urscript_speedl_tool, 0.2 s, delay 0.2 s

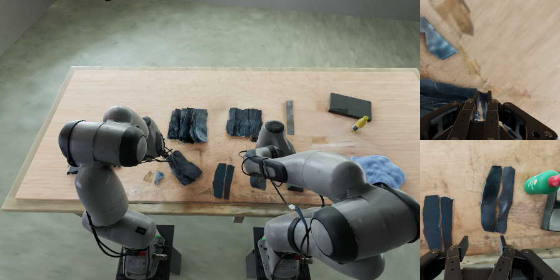R 217 1034 482, -1 100 0, 99 0 -13, 58. L -273 1140 625, 5 99 10, -65 -5 76, 18. Camera 1178, -1 85 53, 100 1 0

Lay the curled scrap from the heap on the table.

speedl(in_tool([0.000, 0.000, 0.000, 0.00, 0.00, 0.00]), a=5) # right
rq_move(91) # right
speedl(in_tool([0.004, -0.009, 0.032, 0.00, 0.00, 0.00]), a=5) # left
rq_move(254) # left
